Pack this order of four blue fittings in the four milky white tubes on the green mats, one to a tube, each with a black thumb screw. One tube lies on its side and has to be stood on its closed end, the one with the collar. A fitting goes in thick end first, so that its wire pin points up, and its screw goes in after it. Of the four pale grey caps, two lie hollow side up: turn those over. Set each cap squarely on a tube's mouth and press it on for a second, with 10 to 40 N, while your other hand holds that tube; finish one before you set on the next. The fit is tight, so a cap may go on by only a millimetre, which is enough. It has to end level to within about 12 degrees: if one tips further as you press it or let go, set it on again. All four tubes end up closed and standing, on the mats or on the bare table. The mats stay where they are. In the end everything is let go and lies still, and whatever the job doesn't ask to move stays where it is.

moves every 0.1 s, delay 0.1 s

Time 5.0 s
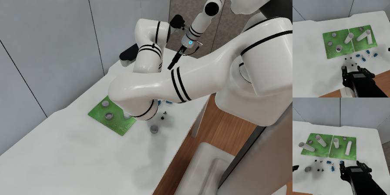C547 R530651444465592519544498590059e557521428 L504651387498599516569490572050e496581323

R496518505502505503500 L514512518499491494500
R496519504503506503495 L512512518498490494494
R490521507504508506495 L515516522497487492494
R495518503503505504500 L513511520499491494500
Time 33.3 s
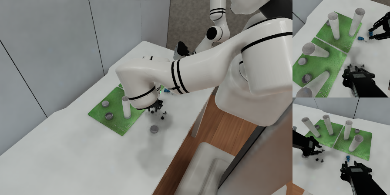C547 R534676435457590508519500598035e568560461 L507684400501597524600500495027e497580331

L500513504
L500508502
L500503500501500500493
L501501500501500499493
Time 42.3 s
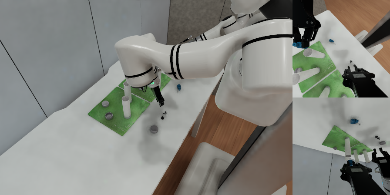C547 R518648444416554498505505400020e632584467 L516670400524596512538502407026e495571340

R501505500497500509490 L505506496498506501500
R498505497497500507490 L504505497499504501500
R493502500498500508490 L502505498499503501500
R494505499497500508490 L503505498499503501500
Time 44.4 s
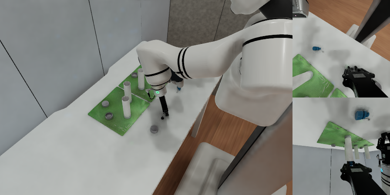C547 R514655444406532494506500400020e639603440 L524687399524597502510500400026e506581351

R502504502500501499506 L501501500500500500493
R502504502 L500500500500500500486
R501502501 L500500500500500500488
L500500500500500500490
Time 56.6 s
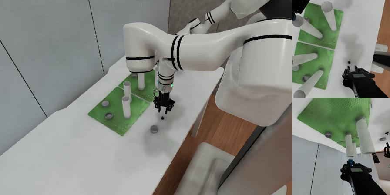C547 R492650442418538458546500411019e600585468 L519674390500600500595500469026e497568347

R500511499 L501522503
R500513498 L500528503
R500512498 L500526502e511524498
R500508497 L499521501e509522496
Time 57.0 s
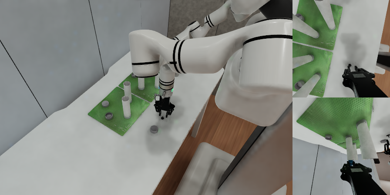C547 R492654442418538458546500411019e599587466 L519683391500600500595500468026e500573348

R500504498 L499514500
R502504499 L499508501
R502504500501500499514 L499503502501499500493
R502504500501500499506 L499501501500499500493
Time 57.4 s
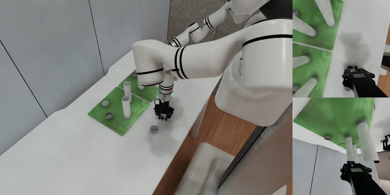C547 R491655441418537458546500411020e598588465 L519688391500600500595500469026e502578348

R503504501 L499501500500500500486
R503504502 L499501500500500500487
R503504502 L499500501500500500489
R502504502 L499500501500500500491
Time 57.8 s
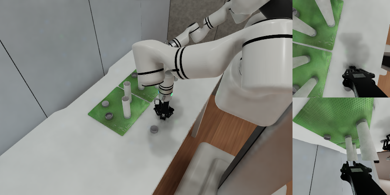C547 R491655441418538457546500411026e598588465 L519688391500600500595500469013e502578348

R502504502 L500500501500499500495
R502503501 L500500501500500500495
R502499502 L500500500500500500495
R503494504500502499500
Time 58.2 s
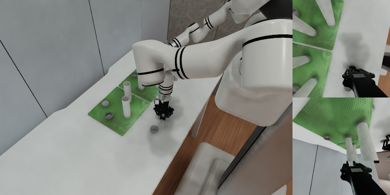C547 R491655441418538457546500411025e598588465 L519688391500600500595500469013e502578348

R502490510500504497500
R501487512500505497500 Le501506495
R499486518501508496507 L499493502501500500490e498502494
R499489521500510495507 L499486503
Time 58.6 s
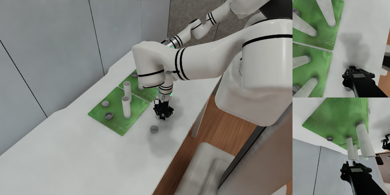C547 R493653445418543463540499408026e602584469 L519688391500600500595500469013e502579347

R499493522501510495510 L493478511504497500490
R498497521501509495506 L490473518506496500490
R497497515500507496500 L490476517505497500490
R495497513500506497506 L489479521506496499490
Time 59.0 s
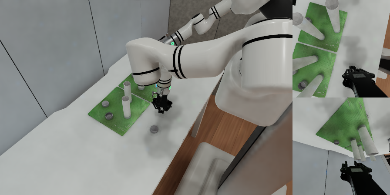C547 R493653454417551476527498404036e604578473 L517680396500600505596501473013e499575345

R495500512500507496506 L486479525507495499490
R495501513500508496500 L484478528508494499500
R495503509500507497506 L484479528508494499500
R496508506500507496505 L483480529508494499500
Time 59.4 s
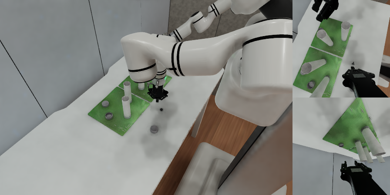C547 R493656461419557486516498401042e603576474 L512671406502599515598501480000e497572344

R500500500500500500500 L500500500500500500500
R500500500500500500500 L500500500500500500500
R501502504
L494496506
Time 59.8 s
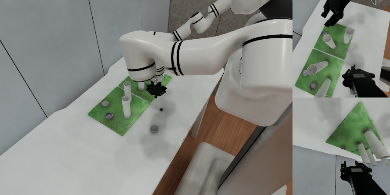C547 R494659464421560490511499401045e602576474 L511669409502598518599501483000e496571344

R495495495 L498499501
R496495495 L498499501
R497496496
R498498498
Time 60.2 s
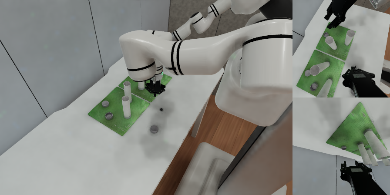C547 R494659463421560490511499401045e602576474 L510668410502598519599501483000e496570344

hold
hold
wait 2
R503498494501498498500 L497497496501498500500
R505495488502496497500 L494494493502496500500
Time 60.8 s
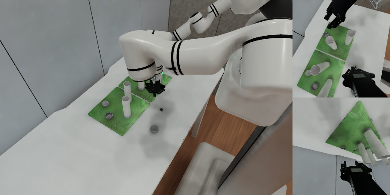C547 R494658462421560490512498401045e601575474 L509668410502598519599501484000e496570343

R508489479504492495496 L489490488504494501500
R511488474506489492500 L488487486506493501500
R506486481505491495500 L491491488504496500500
R503486482505492495495 L492490488505495500500
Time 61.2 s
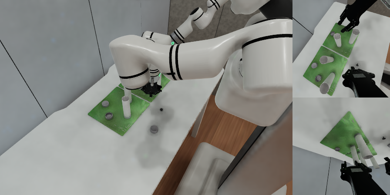C547 R498656453428567484523501403042e596564476 L505664405498597524600504493000e492568334

R512494475505490492495 L488485486507492500500
R505489474505490495500 L488488485505493500500
R505493475505490495495 L488487485505493500500
R511501471506489492500 L487484484507491500500
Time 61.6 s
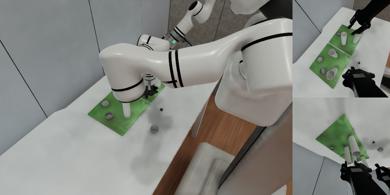C547 R502654443437575480535504406038e587552475 L499659399495595531600504503000e489567323

R506499473504491494500 L487487485505492501500
R504500470504490494500 L489487485505493500500
R511509469505489492500 L486484484507492500500
R507505468504489494500 L486487484506492501500
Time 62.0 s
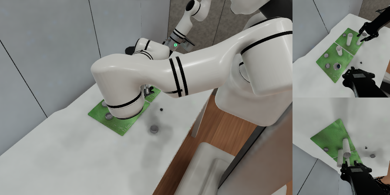C547 R507657433449583478547506412035e576544468 L493653393490592538599504515000e489564311

R508508469504489493494 L489487485506493500500
R511511469505488492494 L487485484506492500500
R507508469504489494500 L486487484505492501500
R508510470504489493500 L489487486506493500500e511500471
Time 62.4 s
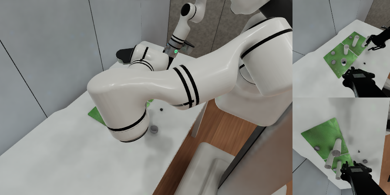C547 R511660422461589476560505420030e563539455 L487648386484589543596504527000e491562298

R510513471505489492500 L488486485506492500500e513500470
R508511469504489494500 L488488485505492500500
R508511475503491495500 L492489489505494500500
R507512483503493495500 L493491491504495500500
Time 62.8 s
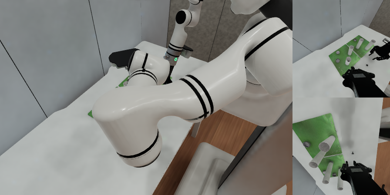C547 R515665412473594477570503429029e555537439 L482643381479585548593502537000e496561288

R505510485503494496500 L494493493503496500500
R504508487502494497500 L496494495502497500500
R504507490502496497500 L497496496
R503505493501497498500 L498496497502499500500
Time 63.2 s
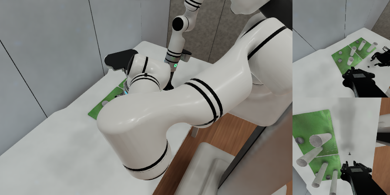C547 R517669406480596479575501434029e551539429 L479640378476584549591502542000e498559283

R502505493501497499500 L498497497502498500500
R501506496 L498497497
R502507496501498499500 L498496497502498500500
R501506497501498498500 L498496497502498500500
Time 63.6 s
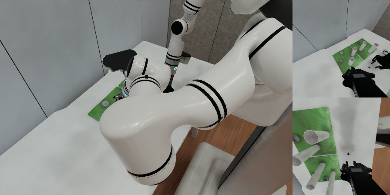C547 R517671404482596479577500436029e550540424 L478639376474582550590501544000e499558281

R501504498 L500498498
R500502499
hold
hold
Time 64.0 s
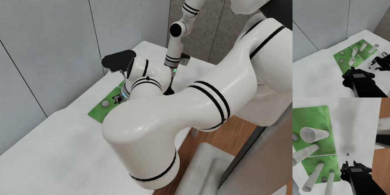C547 R518672403484597479578500437029e550542422 L477638375473582551589501546000e500558280

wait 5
R501507501
R502514501
R503526501501501500500
R502533501502501499500
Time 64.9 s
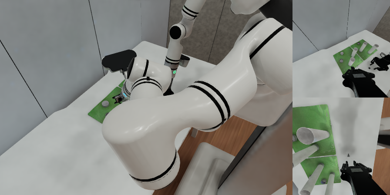C547 R517676403483597480578500437029e550545422 L478638376473582551589501545000e500558280

R502531498
R502525494
R502516495
R501509497
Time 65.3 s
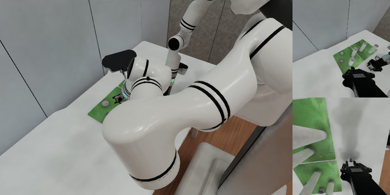C547 R517686403484597482577501437029e550555420 L478638376473582551589501545000e500558280

R500504498500500500493
R500502500500500500493
R501500500500500500486
R500500500500500500486
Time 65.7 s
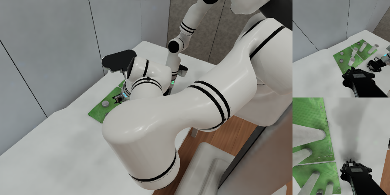C547 R518688403484597481577500437022e550558419 L478638376473582551589501545000e500558280

R500500500500500500488
R499499500500500500491
R500500500500500500491
R500500500500500500495
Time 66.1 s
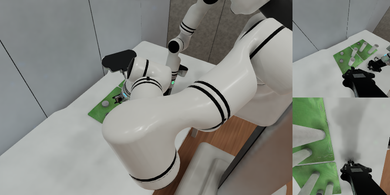C547 R518688403484597481577500437013e550558419 L478638376473582551589501545000e500558280

R499500500500500500495
R500500500500500500495 L498503500500500500507
L496507501501501500507
L494512502501502500509
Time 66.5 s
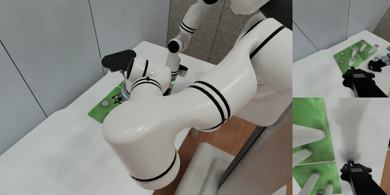C547 R518688403484597482577500437013e550558419 L477638376473581552589501545001e500558280

L493515501500502499507
L491519503501503499514
L489522505501504500511
R499491502 L488525505501504500516
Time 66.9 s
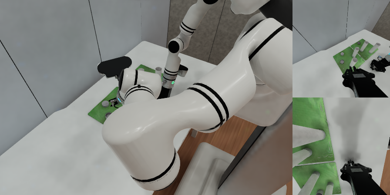C547 R518688403484597481577500437013e550557420 L473644377476581554591501541014e500560281

R498483503500501501490 L487526506502504500511
R492474511499503502490 L487524505502504499516
R488469518498504503490 L489521504501503499511
R486468521498504504490 L489517504501502500507e497510509
